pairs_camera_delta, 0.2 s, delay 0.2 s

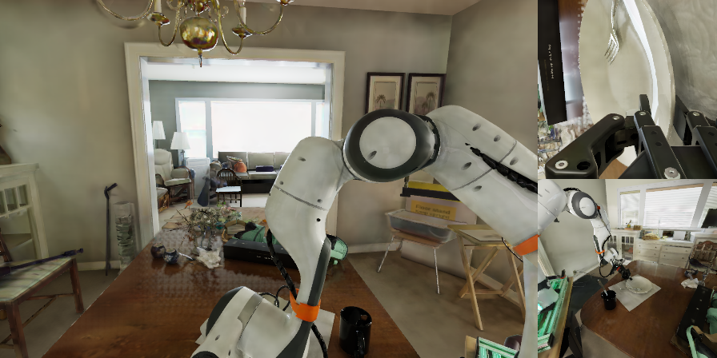R -49 442 725, 15 38 91, -11 93 -36, 25. Camera 592, 1 -98 -18

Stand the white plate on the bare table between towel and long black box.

position x=+1 y=-2 z=-1 rotation rx=+0.0 ry=+0.1 rz=-0.2 grip=+1
